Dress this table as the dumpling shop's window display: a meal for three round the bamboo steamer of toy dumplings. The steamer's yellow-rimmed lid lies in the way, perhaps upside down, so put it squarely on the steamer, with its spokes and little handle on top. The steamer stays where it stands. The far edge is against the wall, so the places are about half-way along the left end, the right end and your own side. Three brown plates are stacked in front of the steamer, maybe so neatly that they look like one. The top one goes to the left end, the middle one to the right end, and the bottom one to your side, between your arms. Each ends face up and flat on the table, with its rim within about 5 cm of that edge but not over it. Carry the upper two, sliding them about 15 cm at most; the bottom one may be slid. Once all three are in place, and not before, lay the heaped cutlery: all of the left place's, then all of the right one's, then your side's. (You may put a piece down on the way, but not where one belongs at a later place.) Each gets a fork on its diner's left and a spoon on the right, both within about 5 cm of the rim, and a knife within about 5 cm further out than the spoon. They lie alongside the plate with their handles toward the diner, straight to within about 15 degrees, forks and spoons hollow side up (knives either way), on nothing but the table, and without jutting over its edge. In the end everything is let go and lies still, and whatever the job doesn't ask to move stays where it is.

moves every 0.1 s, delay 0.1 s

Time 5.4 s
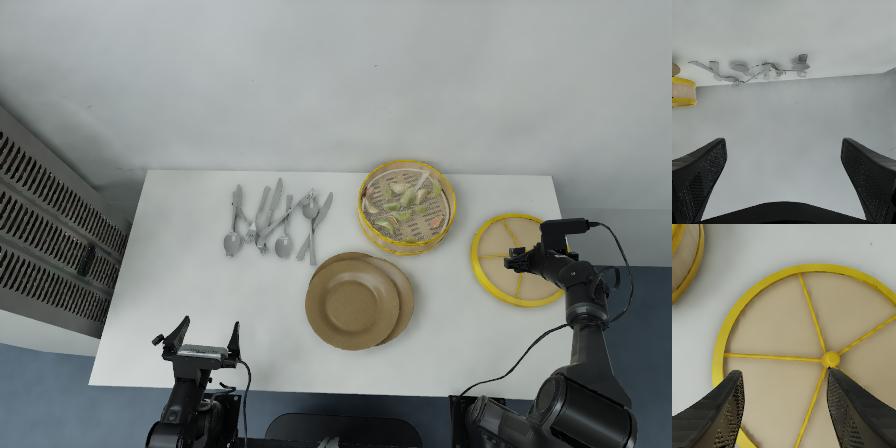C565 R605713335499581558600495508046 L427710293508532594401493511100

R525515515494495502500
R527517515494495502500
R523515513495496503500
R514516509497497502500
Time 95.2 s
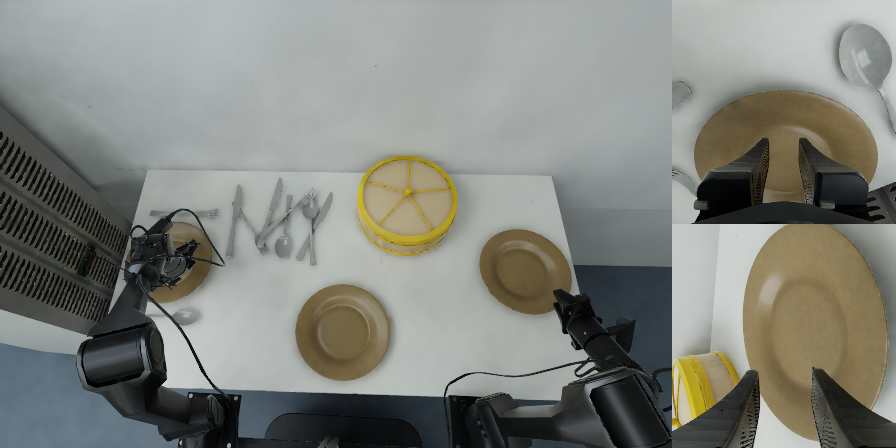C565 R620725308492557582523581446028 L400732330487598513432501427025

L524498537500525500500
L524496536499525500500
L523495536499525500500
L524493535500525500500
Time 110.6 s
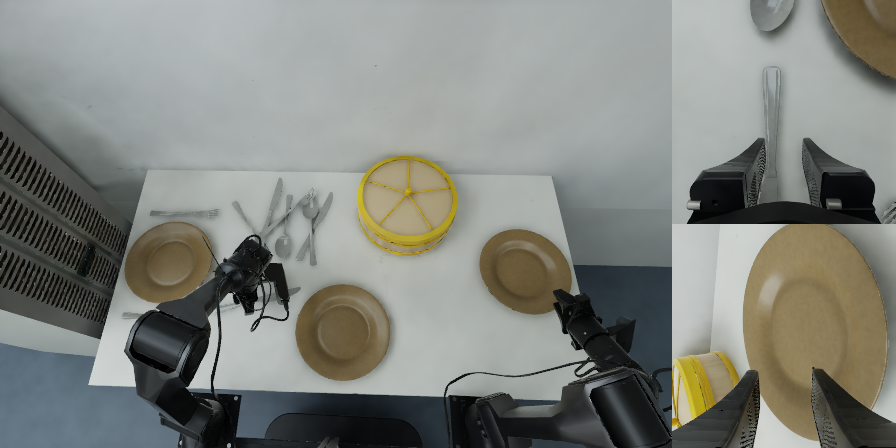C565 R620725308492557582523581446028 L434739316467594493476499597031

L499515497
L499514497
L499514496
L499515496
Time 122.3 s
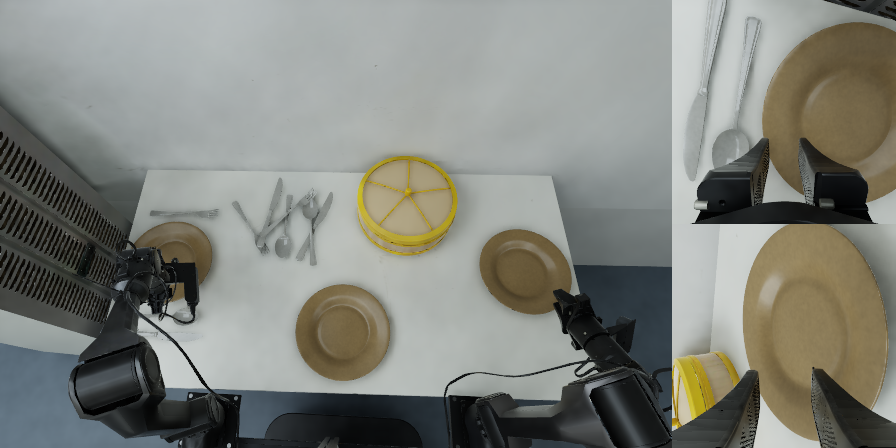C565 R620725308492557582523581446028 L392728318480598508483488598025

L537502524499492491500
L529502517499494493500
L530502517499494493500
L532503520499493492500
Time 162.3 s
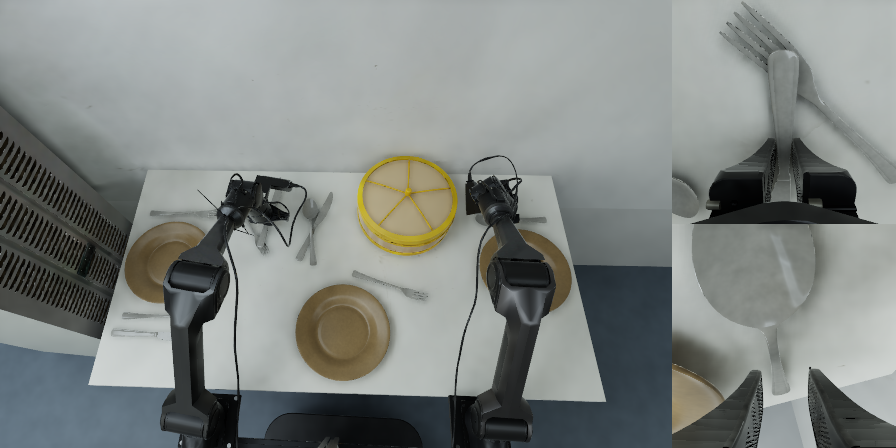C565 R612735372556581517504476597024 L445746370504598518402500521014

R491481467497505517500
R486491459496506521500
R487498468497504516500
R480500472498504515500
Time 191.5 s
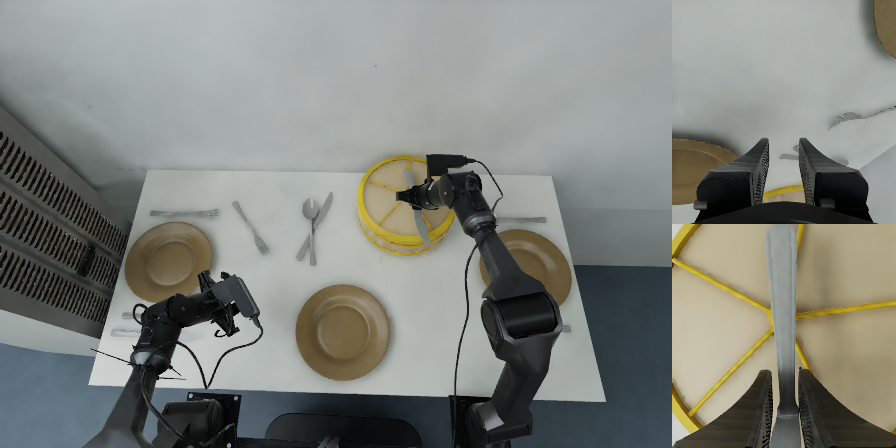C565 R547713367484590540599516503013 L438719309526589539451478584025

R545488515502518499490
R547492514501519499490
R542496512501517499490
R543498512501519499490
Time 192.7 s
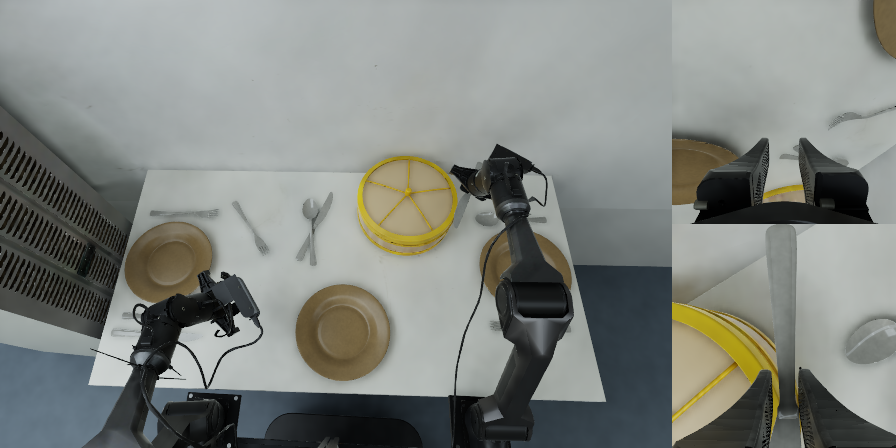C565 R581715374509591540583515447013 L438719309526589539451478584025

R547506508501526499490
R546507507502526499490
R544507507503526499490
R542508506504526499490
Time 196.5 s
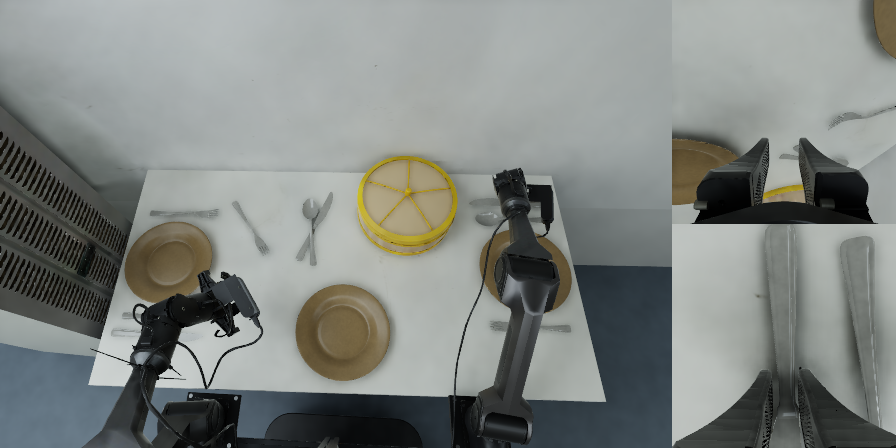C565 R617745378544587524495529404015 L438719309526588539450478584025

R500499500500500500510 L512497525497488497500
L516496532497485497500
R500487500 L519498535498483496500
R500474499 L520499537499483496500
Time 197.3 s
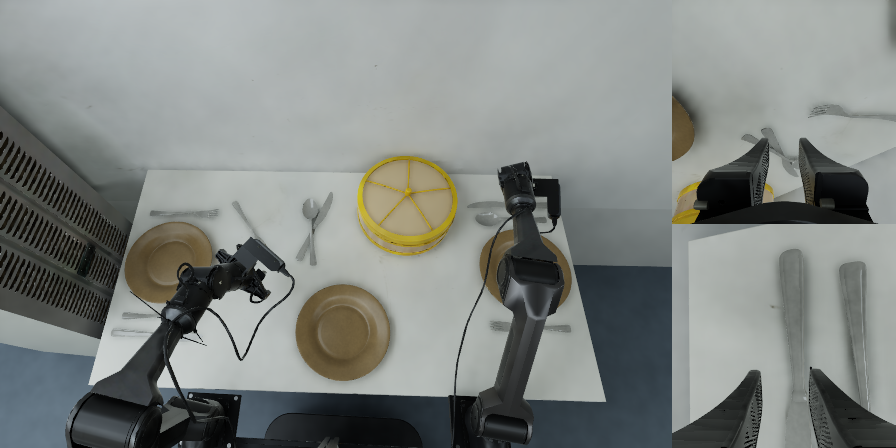C565 R617733377545586526496531405025 L448720327520589541423488562025

R494477469 L515502524501490498500
R493479467 L516502524501490498500
R493475468 L516502525501490498500
R493473468503500500500 L516502525501489497500
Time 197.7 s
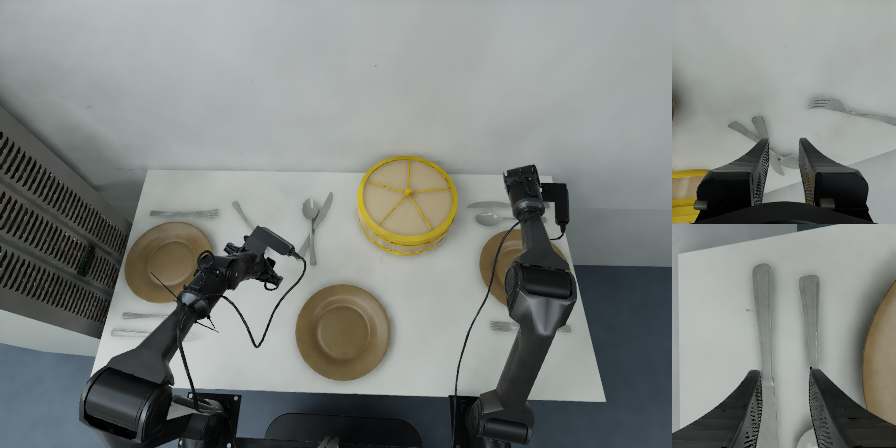C565 R615728368544587522495527404025 L452721332517589543416490554025

R493473467503500500500 L516503526501489497500
R495480479 L519503530501487497500
R497488491 L523503534501486497500
R499494498 L525503536501484497500
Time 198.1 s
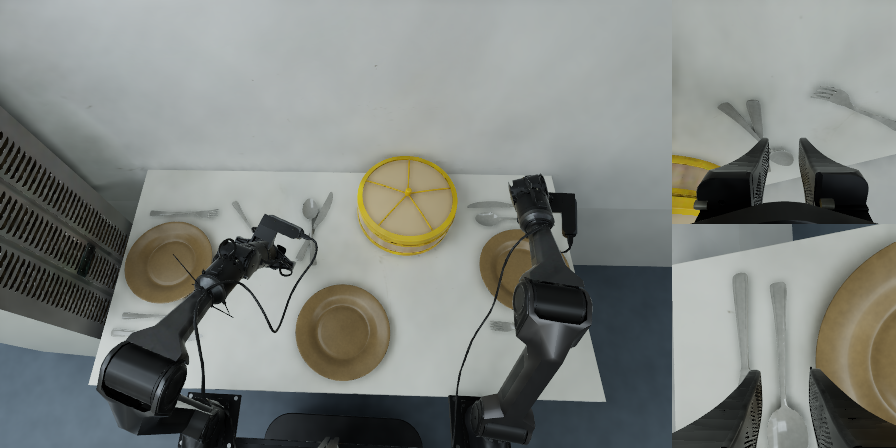C565 R613721359544586524494529405025 L458723342513588545408493539025

R499496499 L526504536500482497500
R499496499 L526505535500480497500
R499496500 L526505534500480497500
R499497500 L517503522501486498500
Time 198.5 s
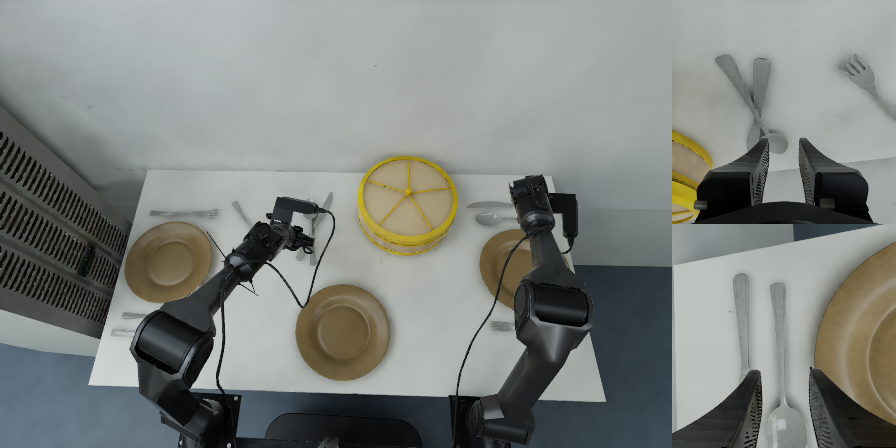C565 R613720358544586524494530405025 L465725352507588547402497520025

L516503519501487499500
L516504518502488499500
L518504519502487499500
L512503512501492500500
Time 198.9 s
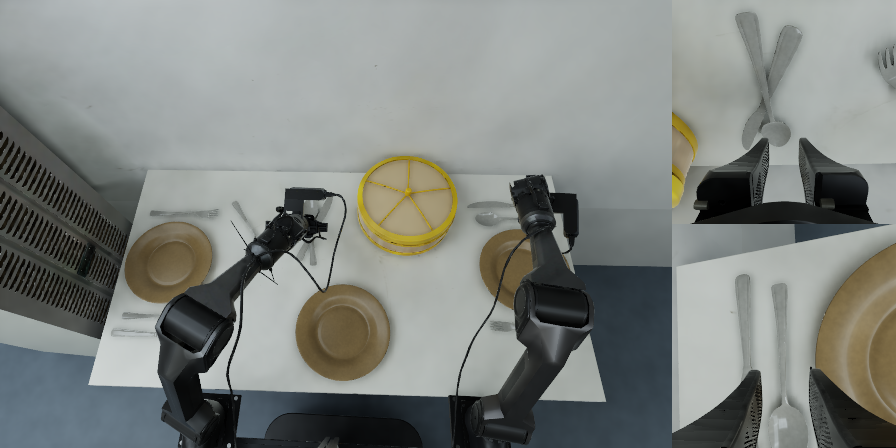C565 R613720358544586525495530405025 L472727359501587549400500502025

L508506508501495500500
L505509506501497501500
L506510505501497501500
L507508505
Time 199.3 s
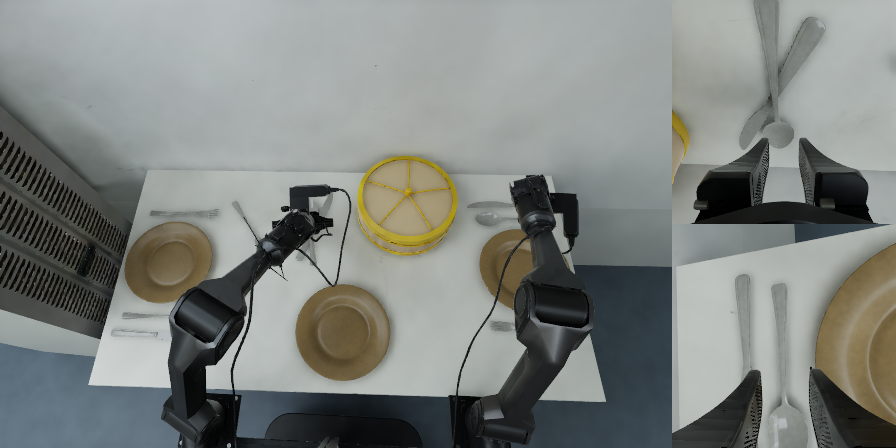C565 R613720358544586525495530405025 L473731361498587549400500496025

L507506506502499500500
L507505506
L507505506503500500500
L508505506
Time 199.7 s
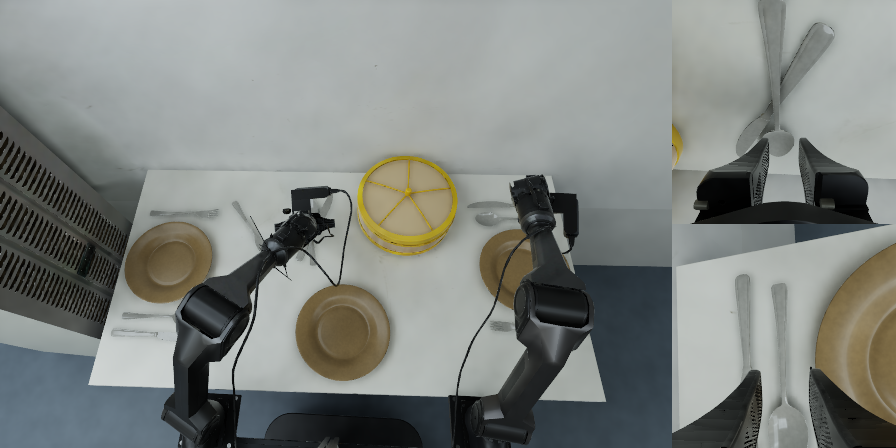C565 R613720358544586525495530405025 L473733361497587549400500493025

L507502505
L506501504
L505499503
L505498503
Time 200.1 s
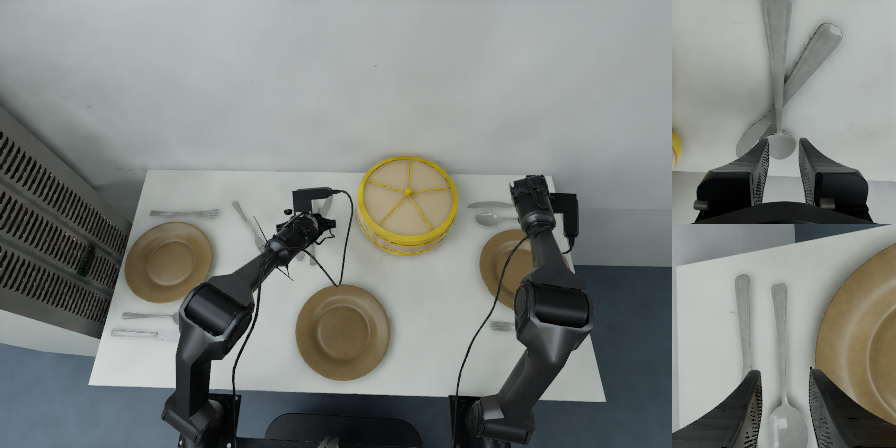C565 R613720358544586525495530405025 L474735362496587549400500492025

L505498503
L505498503
L505498503
L503498502
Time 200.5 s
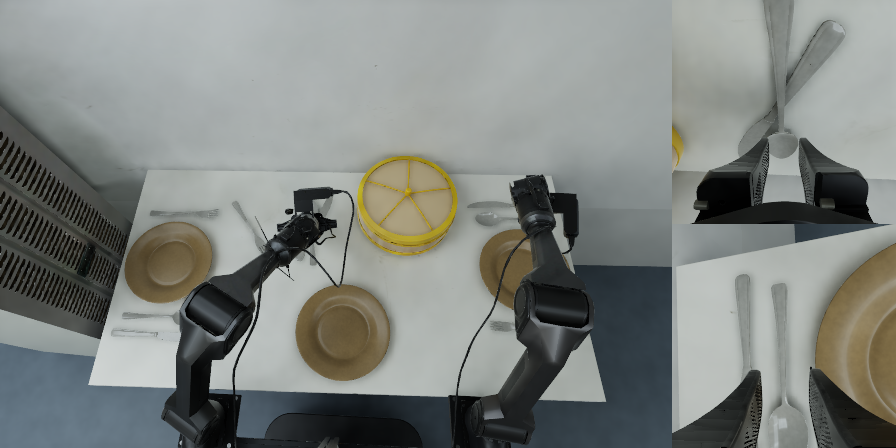C565 R613720358544586525495530405025 L475734362497586550400500494025

hold
hold
hold
L500507500500499500500
L500514499
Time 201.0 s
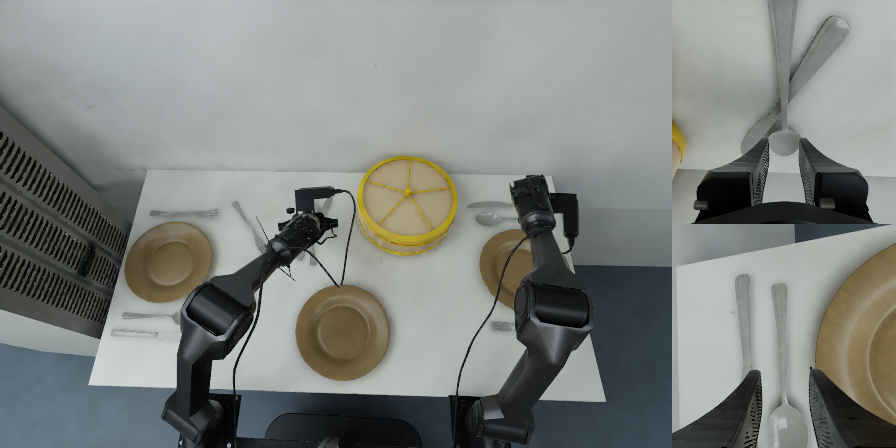C565 R613720358544586525495530405025 L475734363497586551400500494025

L500513499
L499515498
L498517497
L498517496
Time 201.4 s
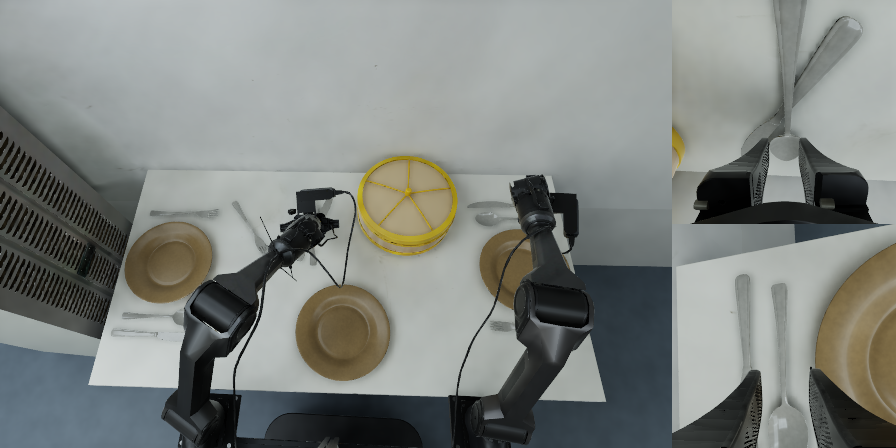C565 R613720358544586525495530405025 L476738364497585552400501493025

L498514495
L498512496
L498512496
L497513496
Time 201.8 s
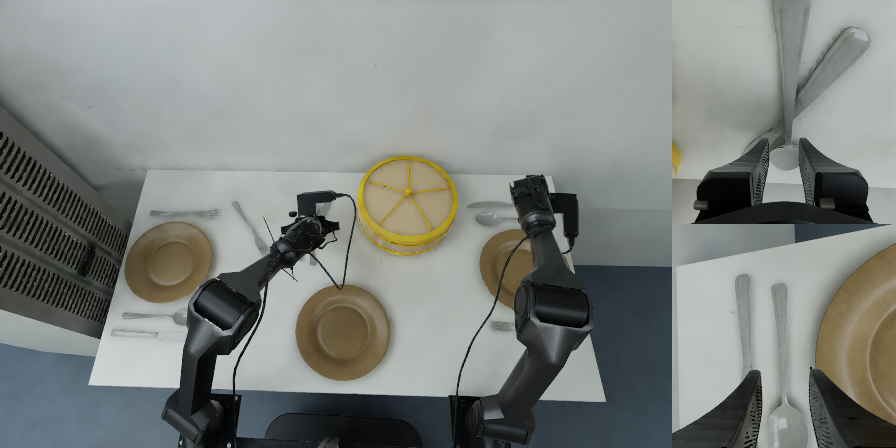C565 R613720358544586525495530405025 L476740364497585552400501493025

L497514496
L497514496
L497510496
L497508495
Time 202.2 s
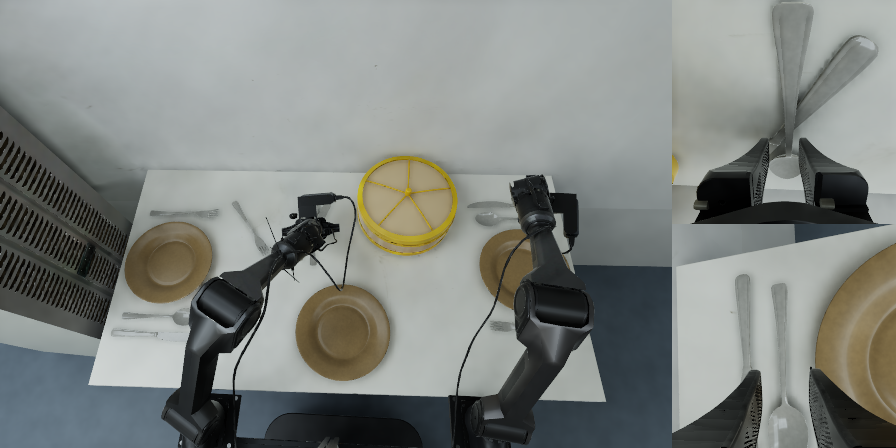C565 R613720358544586525495530405025 L476743364497585552400501493025

L497505495
L497505495
L497505495
L497505496
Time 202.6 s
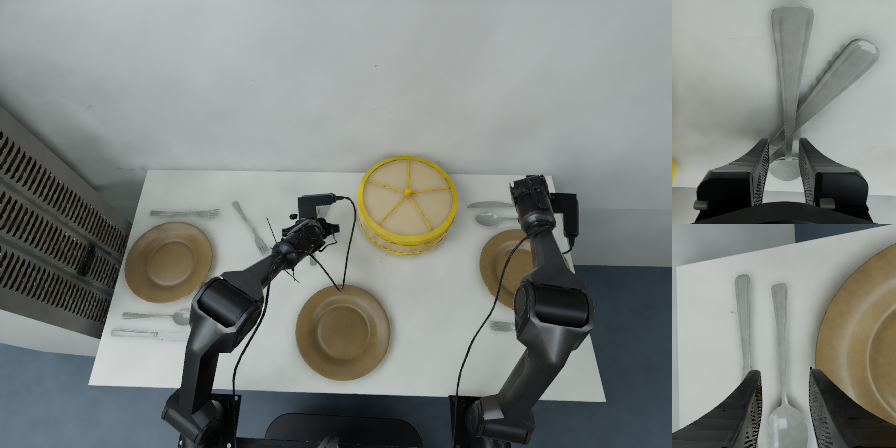C565 R613720358544586525495530405025 L476744363497586552400500493025

L498504497
L499502498
L499501499
hold
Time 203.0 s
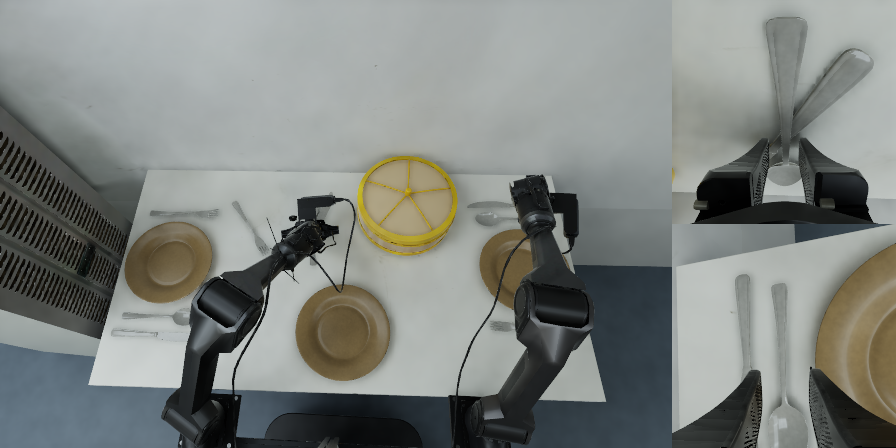C565 R613720358544586525495530405025 L475745363496586551400500493025

hold
hold
L500500500499500500475
L500500500499500500475
L500500500500500500489
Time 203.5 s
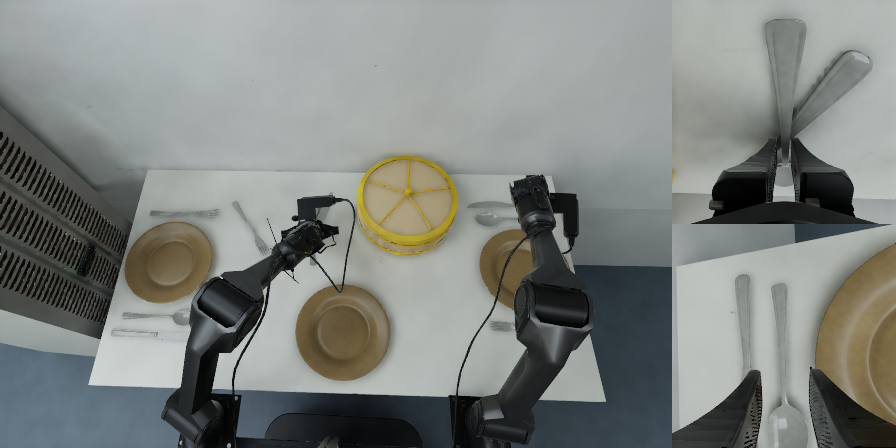C565 R613720358544586525495530405025 L475745363497586551400500494006

L499500500500499500495
L499500500500499500495
L499500500500499500495
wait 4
L499487500
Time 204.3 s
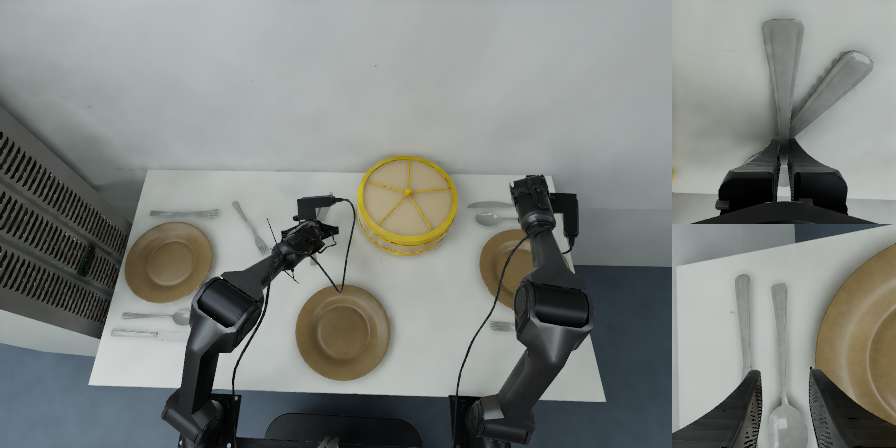C565 R613720358544586525495530405025 L475745363497586551400500493006

L499473499
L505463496
L512456494501502499495
L524466486501503499495
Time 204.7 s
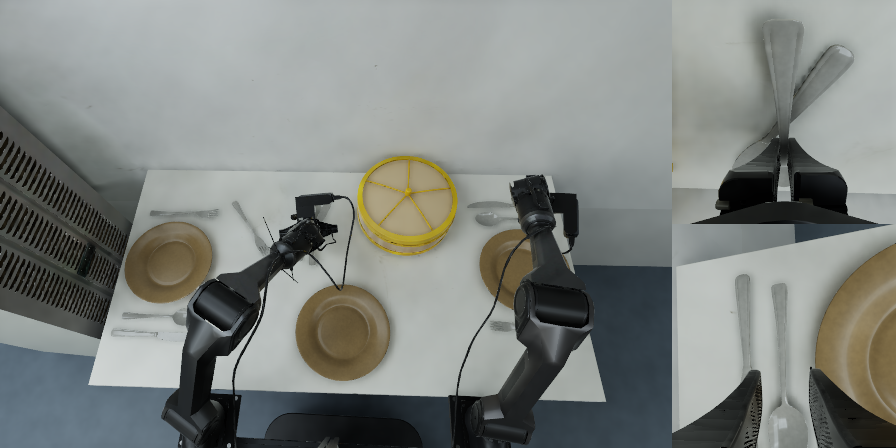C565 R613720358544586525495530405025 L475738361494587549400499491006

L532478478500504499495
L534487474500503499495
L534490472500502499495
L533492471
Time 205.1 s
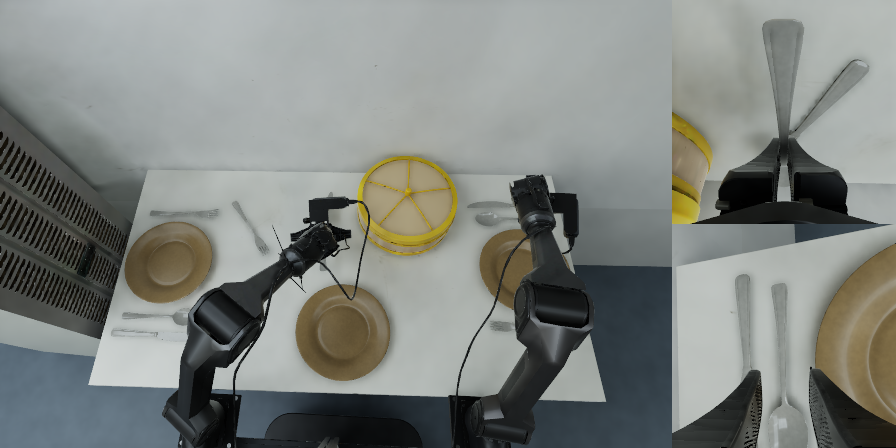C565 R613720358544586525495530405025 L484734354496588548400498494006

L531494470501502500495
L521494480
L519496479
L521497475
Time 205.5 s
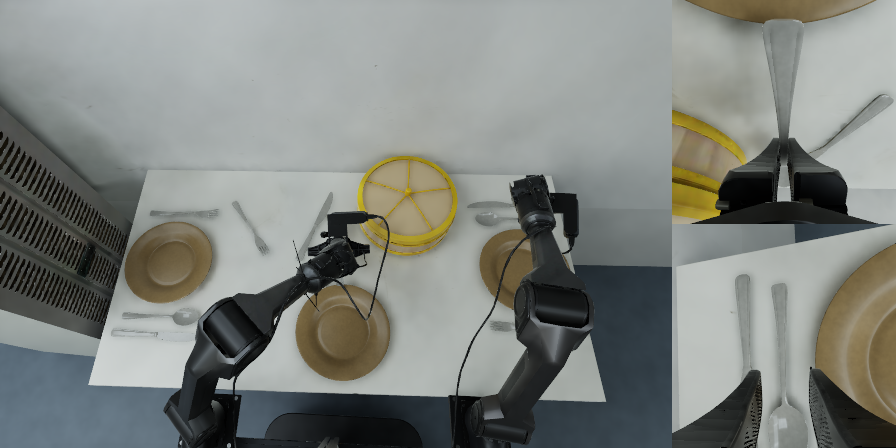C565 R613720358544586525495530405025 L495734344497588548400499496006

L523498470500501500495
L518497477
L519496477
L521496474
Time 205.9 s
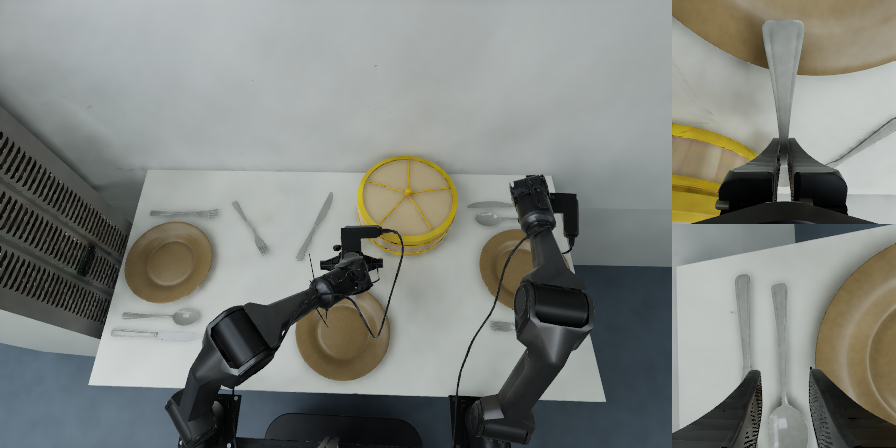C565 R613720358544586525495530405025 L502734335498588548400499498006

L524496470501501500495
L520496478
L521495479
L525495478501502499495
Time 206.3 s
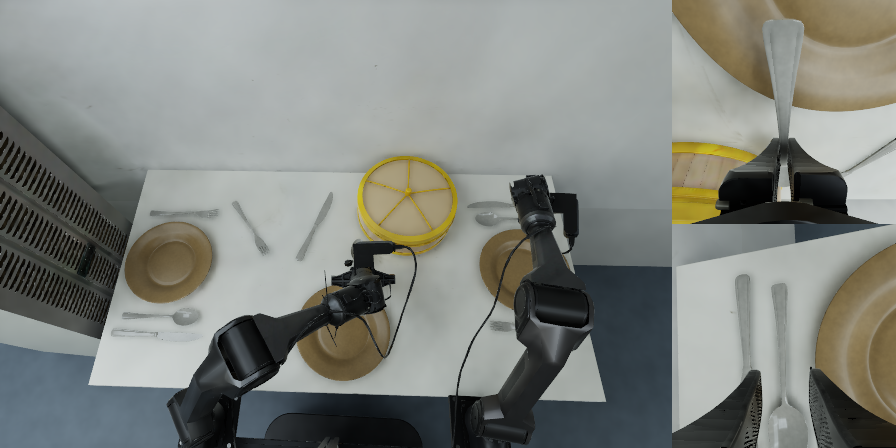C565 R613720358544586525495530405025 L509734326498588547400498499006

L528495474
L522495480
L521495478501502499495
L523495475
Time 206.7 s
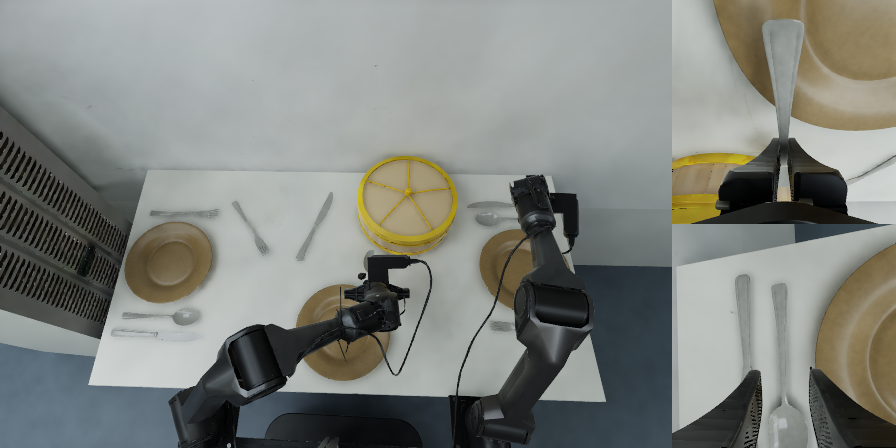C565 R613720358544586525495530405025 L516734318499588548400499500006

L527495471501502499495
L521495478
L520496477
L521497473501501499495
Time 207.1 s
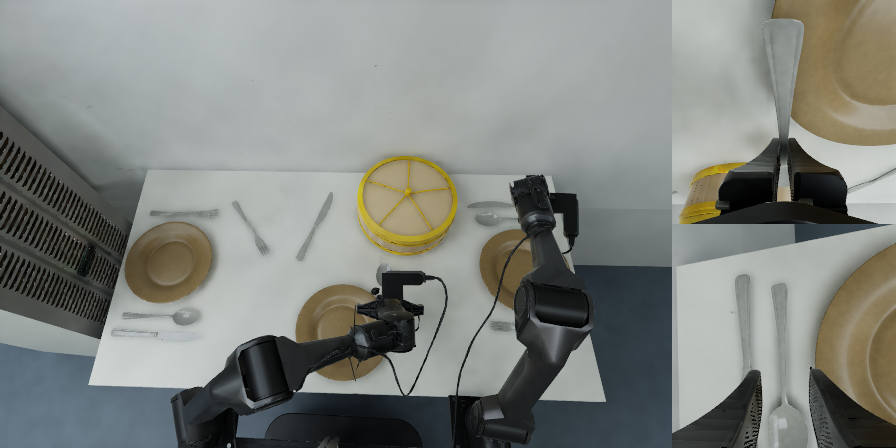C565 R613720358544586525495530405025 L523733309500588548400499503006

L523497470501501499495
L525500465502502498495
L522502468502502498495
L517503476
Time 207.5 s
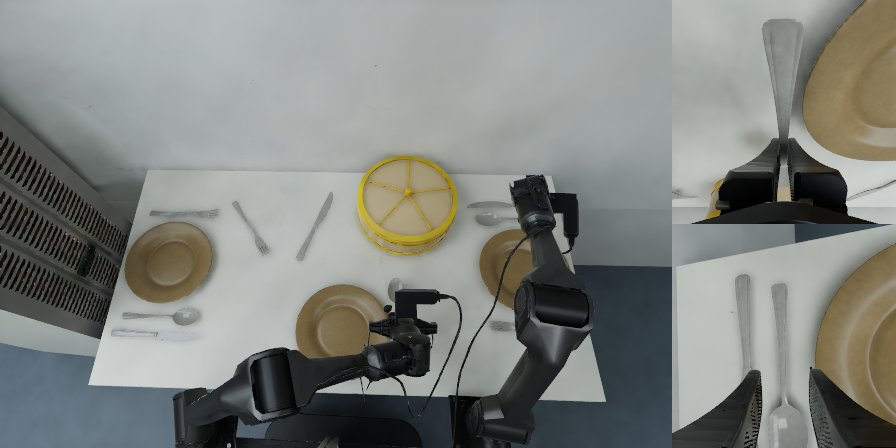C565 R613720358544586525495530405025 L531735298502587549400500504006

L511508487
L507511495
L505512499
L504507500
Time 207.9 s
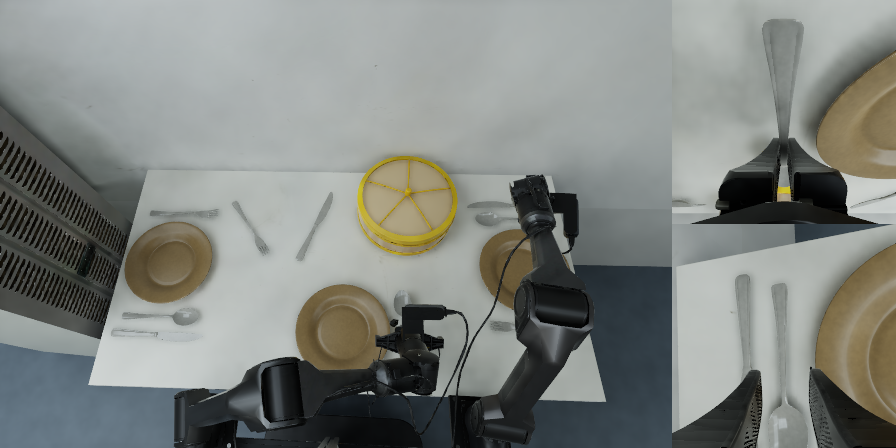C565 R613720358544586525495530405025 L532739294500587549400499503006

L504506501
L504506501
L503508500
L502510500
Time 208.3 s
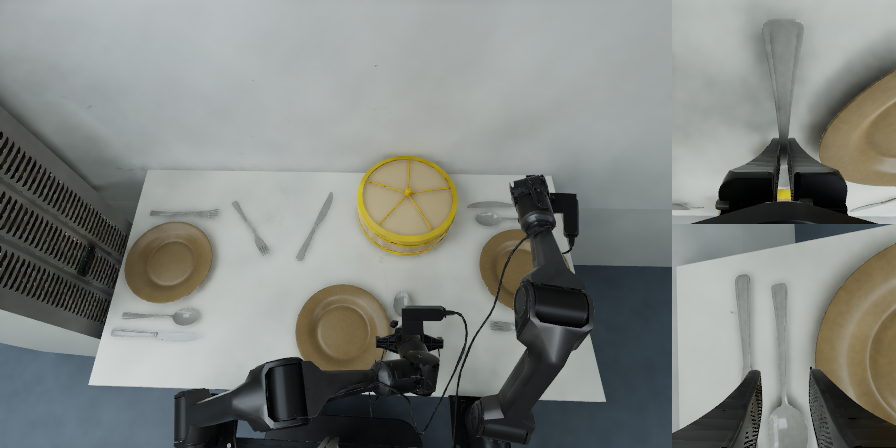C565 R613720358544586525495530405025 L533741294501587550400500502006

L502510500
L502509500
L502506500
L502503500
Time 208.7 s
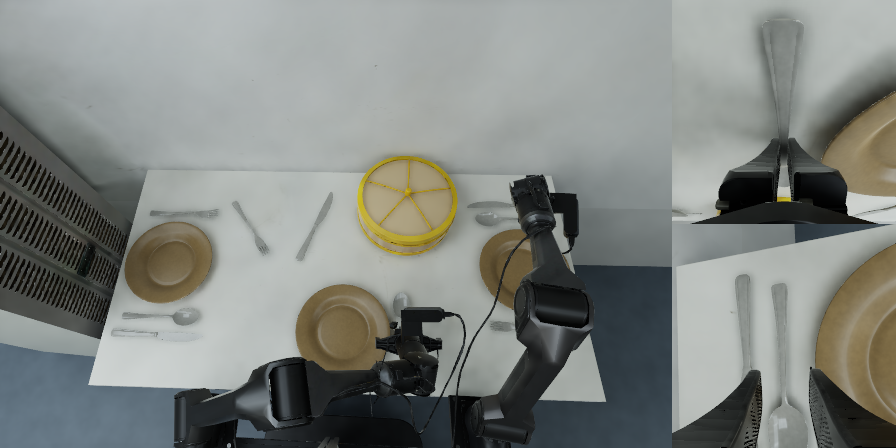C565 R613720358544586525495530405025 L533744294501587550400500502006

hold
hold
hold
L501500500501502500521
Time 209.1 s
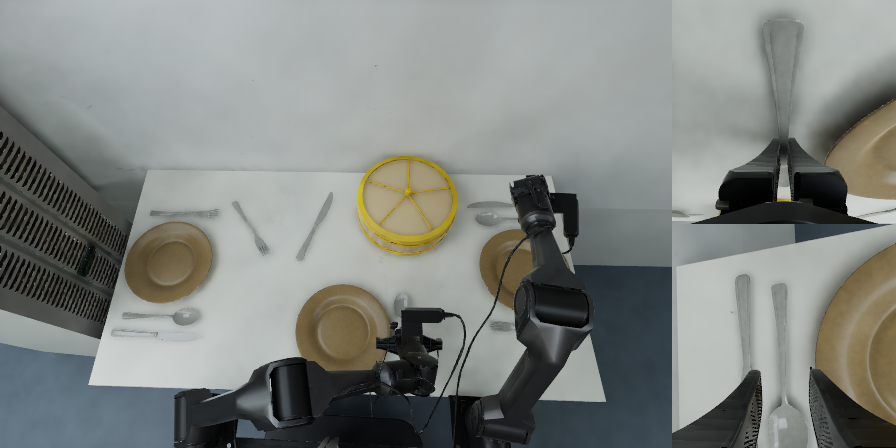C565 R613720358544586525495530405025 L533744294502587550400500503006

L500500500501501500521
L500500500500501500515
hold
hold
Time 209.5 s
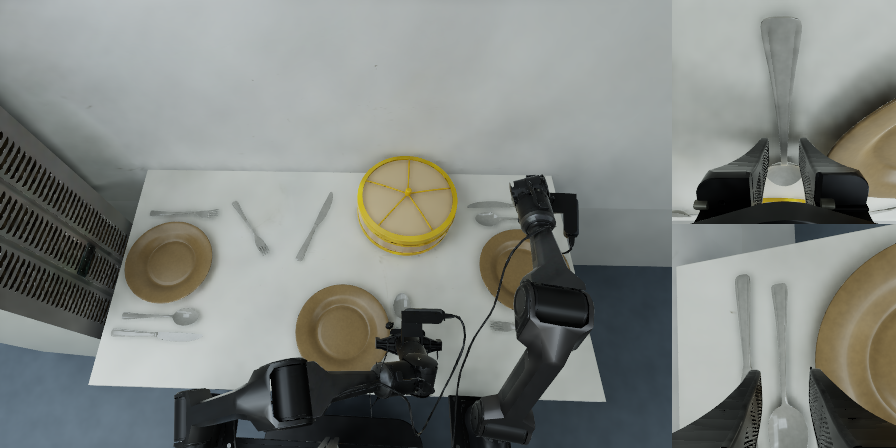C565 R613720358544586525495530405025 L533744294502586551400500504026

hold
hold
L500486500
L499473500
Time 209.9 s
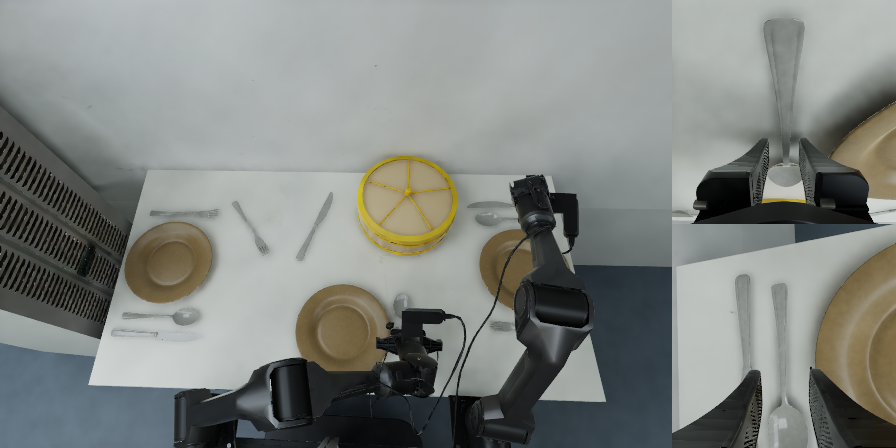C565 R613720358544586525495530405025 L534744294503586550400500505026

L492465512499500501500
L487463523497501502500
L481471532496502503500
L476480539495503503500
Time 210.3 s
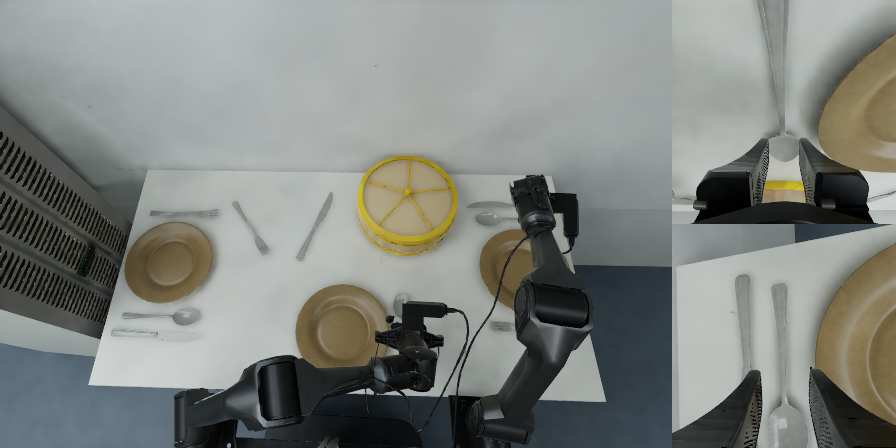C565 R613720358544586525495530405025 L531734298503588548400499508026

L475485539494503503500
L473491537494504503500
L472494535494505502500
L473496535494506502500
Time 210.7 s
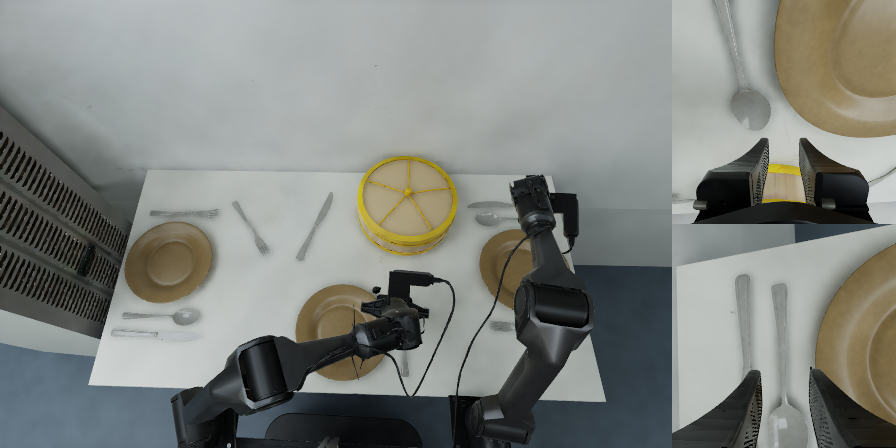C565 R613720358544586525495530405025 L522730311501591542401495512026

L473498535495506501500
L473499534495506500500
L472501534495506500500
L472502533494506500500
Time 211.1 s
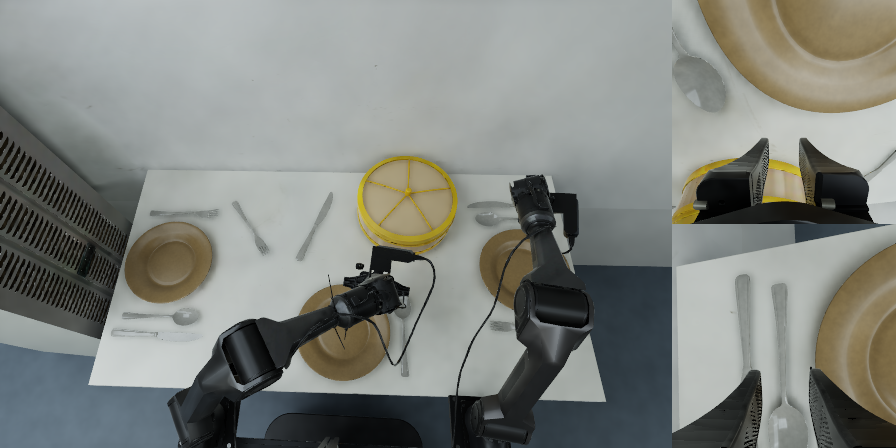C565 R613720358544586525495530405025 L513730323502593536402495518026

L472503533494505500500
L472503533495505500500
L472504533495505500500
L473504534495505500500
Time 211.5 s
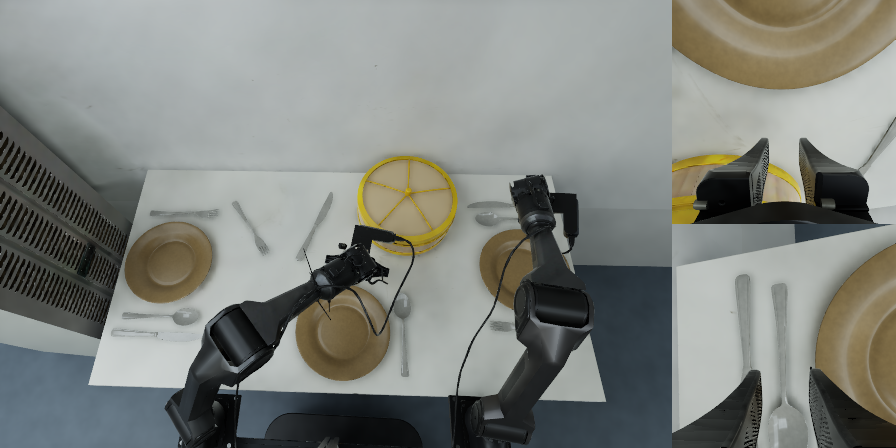C565 R613720358544586525495530405025 L504731332502595530403495523026

L473505535495505500500
L472505534496505500500
L470505532495505500500
L469504531495506500500
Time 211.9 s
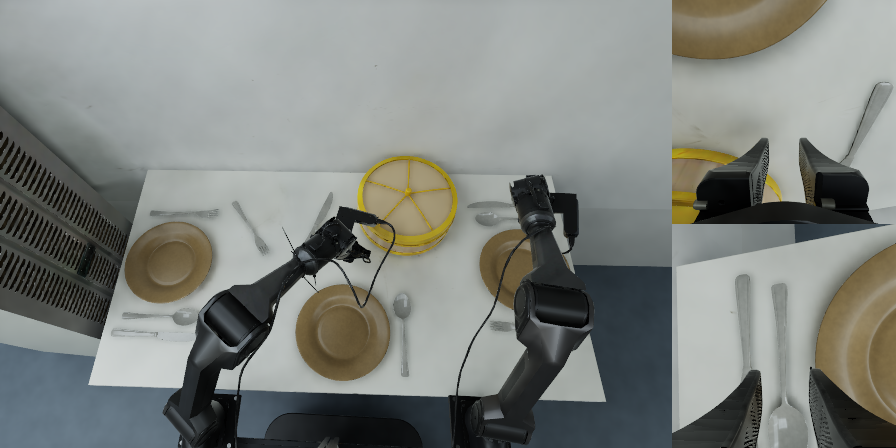C565 R613720358544586525495530405025 L493733344503597525405496530026

L468504530495506500500
L468505529496506500500
L470505526496505499500
L473508524497505499500
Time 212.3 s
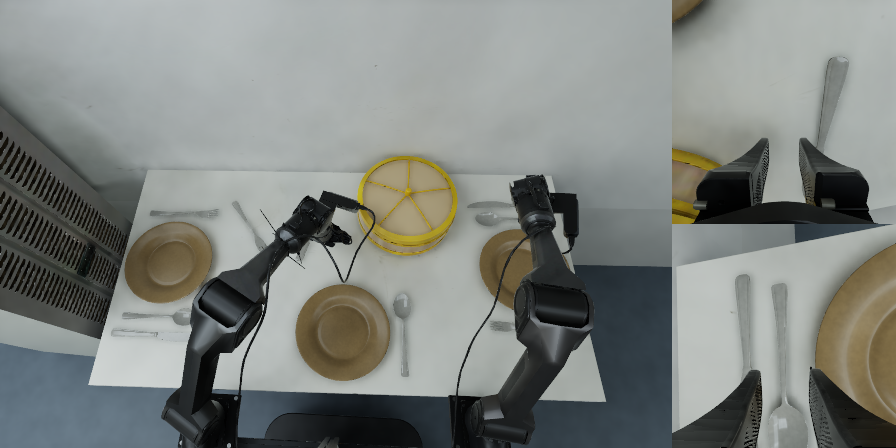C565 R613720358544586525495530405025 L482735354505598520407497536026

L476511521497504498500
L483509516498503498500
L491513510
L497515505
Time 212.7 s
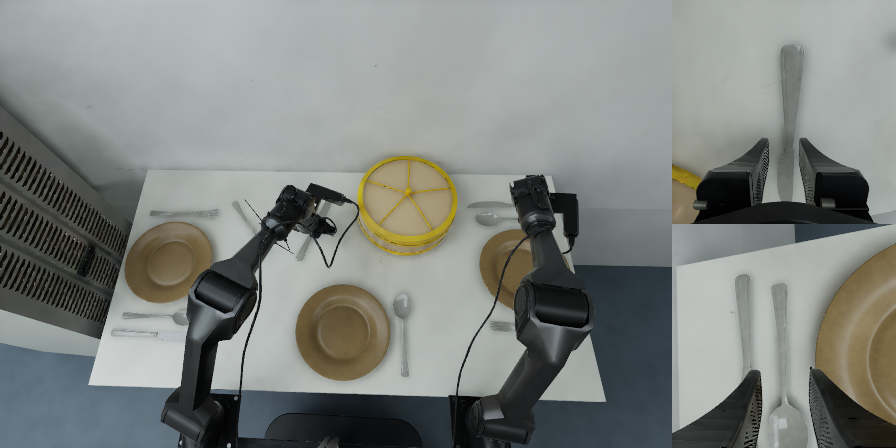C565 R613720358544586525495530405025 L476738359506598516408499540026

L501516504
L501512503
L500512503
L500511502
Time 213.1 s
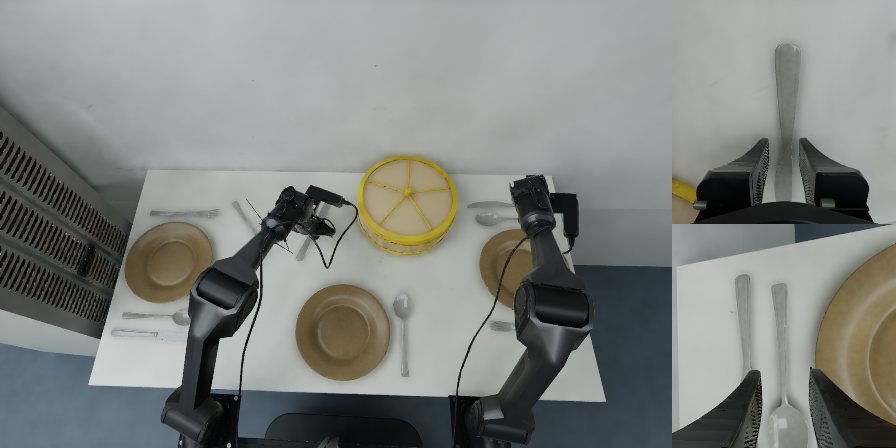C565 R613720358544586525495530405025 L476742359507598517409499541026

L500511502
L500512502
L500512502
L500512501
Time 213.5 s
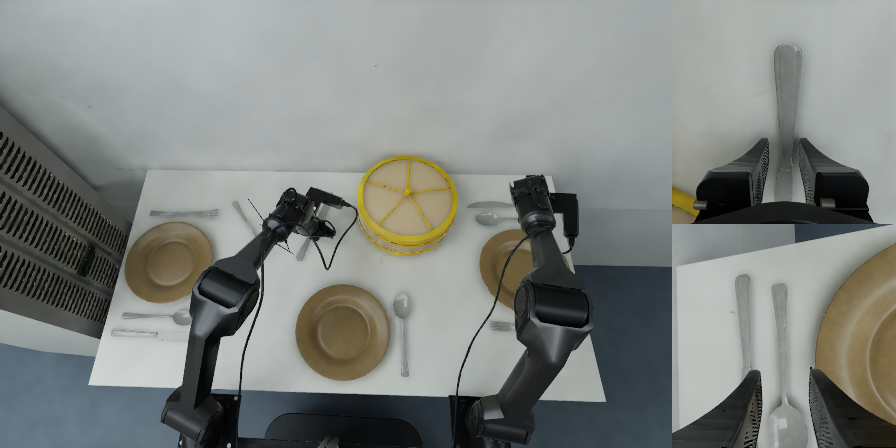C565 R613720358544586525495530405025 L476745360507598517409499541026

L500510501
L500507501
L500504501
L500503501
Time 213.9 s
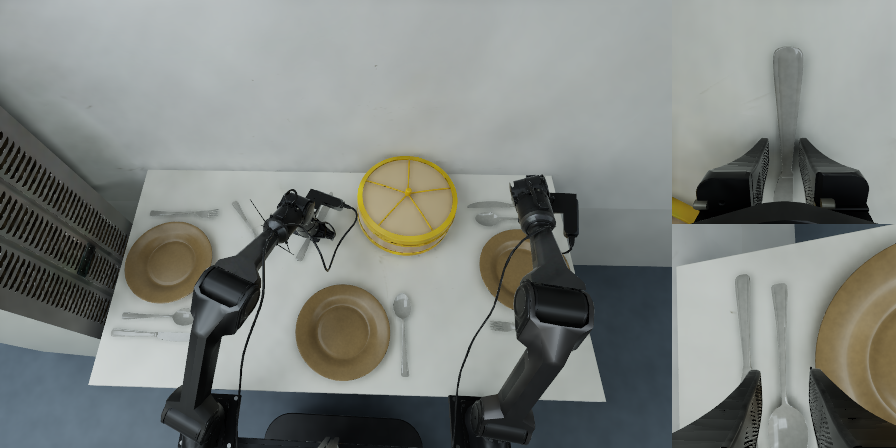C565 R613720358544586525495530405025 L476746360507598517409499541026

L500504501
L499503501
L499503501
L499503501
